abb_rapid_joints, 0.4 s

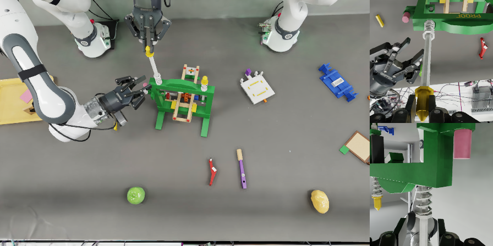R joints -11 27 28 -108 66 85 50, 426 -133 347, -57 82 -3, -82 -57 0, 37. L joints -23 26 -59 -72 53 100 109, 398 -92 505, 53 -12 -84, 16 99 -4, 16. Camera 827 39 1061, -32 -4 -95, 0 100 -4
T_ROB_R: MoveAbsJ [-11.2,26.7,28.3,-107.9,66.3,85.4,50.4], vmax, fine, tool0;
T_ROB_R: g_MoveTo 37.1;
T_ROB_L: MoveAbsJ [-23.4,26.0,-58.6,-72.2,52.6,99.7,109.0], vmax, fine, tool0;
T_ROB_L: g_MoveTo 16.3;

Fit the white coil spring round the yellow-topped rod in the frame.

T_ROB_R: g_MoveTo 37.6;
T_ROB_L: MoveAbsJ [-21.2,24.1,-59.1,-76.7,52.1,102.5,107.2], vmax, fine, tool0;
T_ROB_L: g_MoveTo 0.0;
